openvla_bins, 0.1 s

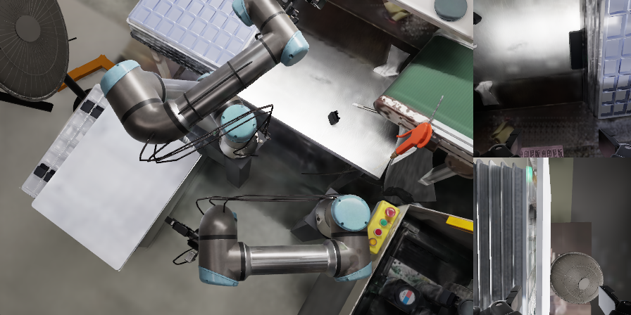R -261 238 1529, -83 -53 19, -7 -23 -97, 88. L 204 -488 1188, 31 -17 94, -78 -61 14, 88. Camera 1478, 0 -23 -97

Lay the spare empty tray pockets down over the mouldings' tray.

128 128 128 128 128 128 255 128 128 128 128 128 128 255
